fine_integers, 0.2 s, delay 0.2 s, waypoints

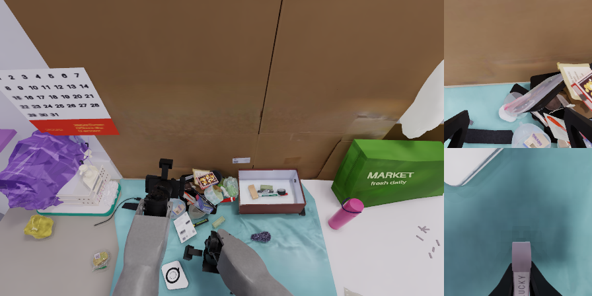R 341 112 40, -10 19 -98, 99 -9 -12, 14. L 594 271 246, 79 8 -61, -2 -99 -15, 89. Base. Camera 158 60 968, 63 1 -77, 1 -100 -1
34131,11182,3981,-21756,-19655,-760,1361,59388,27110,24587,-27037,1300,-13234,8931,0,0,0

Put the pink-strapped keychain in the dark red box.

36701,9177,7465,-22249,-19450,-1104,0,59400,27048,24613,-27043,1290,-13220,8931,-43,-2,5
